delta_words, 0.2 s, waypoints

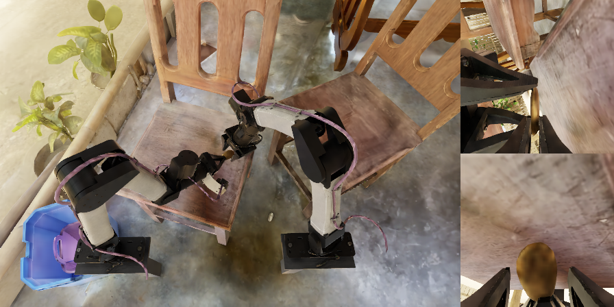R -5 804 433, -43 89 -12, 59 17 -79, 43. L -32 801 408, 68 42 60, -45 89 -12, 6. Camera 1367, 0 88 47, 100 0 0

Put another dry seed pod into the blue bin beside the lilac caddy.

R right 2 up 4 away 3 tipaway 0 open 1 L left 7 up 1 near 6 tipaway 0 close 5
